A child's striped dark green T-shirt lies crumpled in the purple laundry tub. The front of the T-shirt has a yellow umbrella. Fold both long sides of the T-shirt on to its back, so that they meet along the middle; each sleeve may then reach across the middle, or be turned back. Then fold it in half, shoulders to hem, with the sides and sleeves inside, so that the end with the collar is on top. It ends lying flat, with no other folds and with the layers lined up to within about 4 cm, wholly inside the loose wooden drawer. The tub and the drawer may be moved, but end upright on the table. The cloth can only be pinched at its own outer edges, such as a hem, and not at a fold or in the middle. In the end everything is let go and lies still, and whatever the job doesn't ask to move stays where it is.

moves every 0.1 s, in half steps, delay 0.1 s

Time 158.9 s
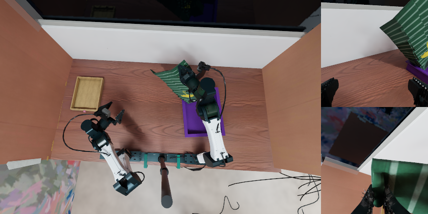C575 R524662343449511585547586517011 L440713307554512584584495447081

R482422480518504512490 L505474496506508502500
R489422478518504512490 L505474496508508503500
R490426476516502511490 L505474496508508503500
R490426476516502511490 L504474498507506505500
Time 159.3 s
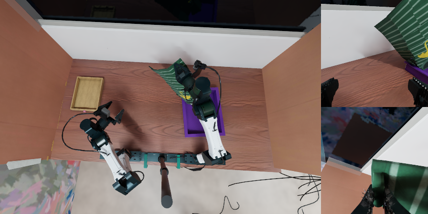C575 R520661344449508586546587519011 L440712307555512583583495445081

R490424476516502511490 L504472498507506505500
R490426476516502511490 L504472498507506505500
R495428475516502511490 L505476496505506503500
R501432474516502511490 L505478496505506503500
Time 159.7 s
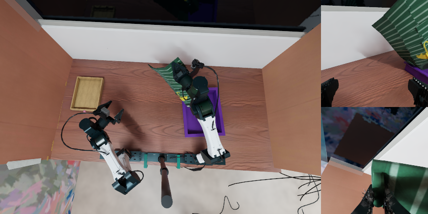C575 R517659345448507585545587520011 L440711308556512582583496444081

R505432475515502510490 L503478495507506505500
R507436473513502509490 L503478495508504503500
R507436473513502509490 L505480496508504503500
R507438473513502509490 L505484496505504503500
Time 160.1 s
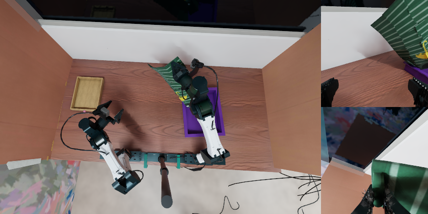C575 R517658345449505586544587521011 L440710308557511582582497443081

R505448475512502508490 L505488496
R505464482508502506490 L502492497
R506474485505502503490
R506476485505500503490
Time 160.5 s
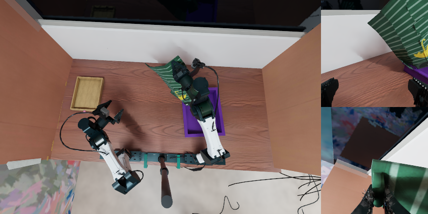C575 R517654343449501586542588524011 L440708307558511581581498442081

R505482486
R504490491
R503492492
R501496496
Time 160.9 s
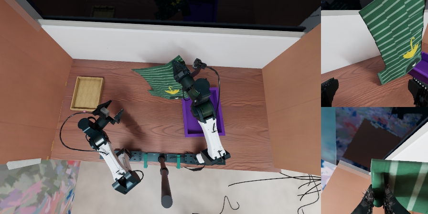C575 R517651342449499586541588525011 L440708307558511581581499442081

hold
hold
hold
hold
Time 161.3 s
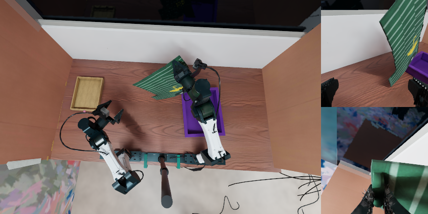C575 R517651342449499586541588525011 L440708307558511581581499442081

hold
hold
hold
hold
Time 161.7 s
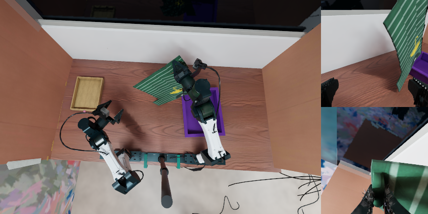C575 R517651342449499586541588525011 L440708307558511581581498442081

hold
hold
hold
hold
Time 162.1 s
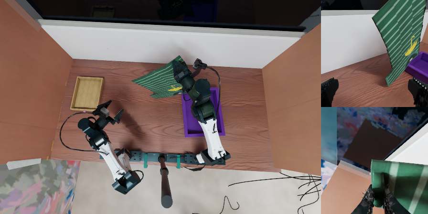C575 R517651342449499586541588525011 L440708307558511581581499442081

hold
hold
hold
hold
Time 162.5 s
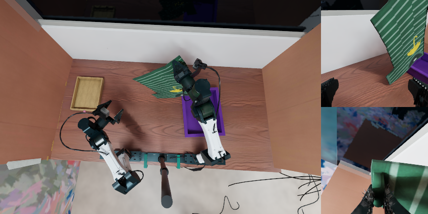C575 R517651342449499586541588525011 L440708307558511581581499442081

hold
hold
hold
hold
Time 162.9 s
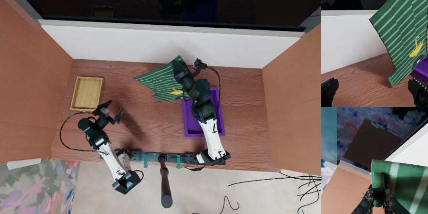C575 R517651342449499586541588525011 L440708307558511581581499442081

hold
hold
hold
hold
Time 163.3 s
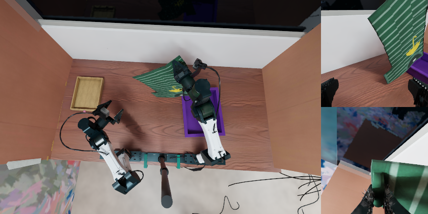C575 R517651342449499586541588525011 L440708307558511581581499442081

hold
hold
hold
hold
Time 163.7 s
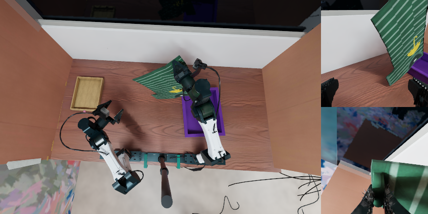C575 R517651342449499586541588525011 L440708307558511581581499442081

hold
hold
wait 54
L513488516498506513500
L526476533496510527500
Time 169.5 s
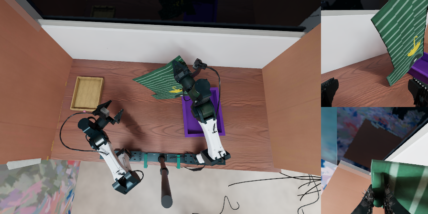C575 R517651342449499586541588525011 L440708307558512581582497442081

L532464549501514544500
L532468556506516555500
L528472558508516559500
L527476560508516559500
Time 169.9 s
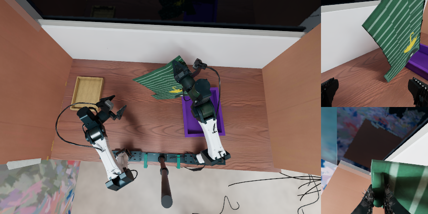C575 R517651342449499586541588525011 L447701313562526574576505435081

L527478560506516558500
L527478560505516557500
L527480560503516556500
L527480563501514554500
